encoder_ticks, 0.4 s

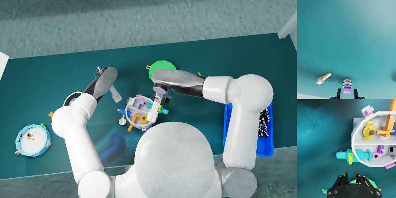R joints 117 12 -128 -89 29 -2 61, 400 -34 168, 0 0 -100, 45 89 0, 18. L joints -82 23 116 -45 30 -13 -48, 641 296 47, 43 26 -86, -52 86 0, 34. Camera 8 51 1260, 36 -2 -93, -9 -100 -1
3384,2186,589,1031,2375,2021,2740,18,1117,2306,3367,1532,2393,1905,1506,34

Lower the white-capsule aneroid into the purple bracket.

3384,2186,589,1031,2375,2021,2740,18,1135,2287,3369,1580,2397,1892,1529,35
